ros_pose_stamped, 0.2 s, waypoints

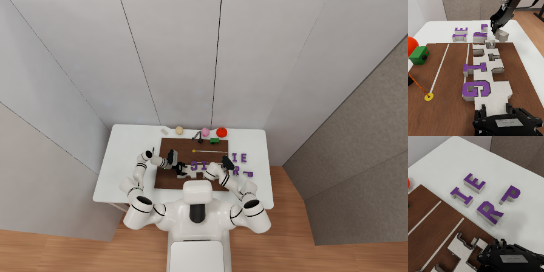R 312 -180 79, 24 -35 -90, -82 -58 0, 9. L 346 106 57, 3 -66 -75, -100 -4 -1, 44. Camera -140 -18 1452, 48 0 -88, 3 -100 1
right_pose: {position: {x: 0.3115, y: -0.1800, z: 0.0786}, orientation: {x: 0.867, y: -0.447, z: 0.194, w: 0.103}}
right_gripper: {position: 0.0087}
left_pose: {position: {x: 0.3464, y: 0.1060, z: 0.0567}, orientation: {x: 0.675, y: -0.648, z: 0.257, w: 0.241}}
left_gripper: {position: 0.0443}

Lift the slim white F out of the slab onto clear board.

right_pose: {position: {x: 0.2920, y: -0.1780, z: 0.0784}, orientation: {x: 0.829, y: -0.514, z: 0.185, w: 0.117}}
right_gripper: {position: 0.0000}
left_pose: {position: {x: 0.3441, y: 0.1124, z: 0.0501}, orientation: {x: 0.680, y: -0.649, z: 0.249, w: 0.234}}
left_gripper: {position: 0.0439}
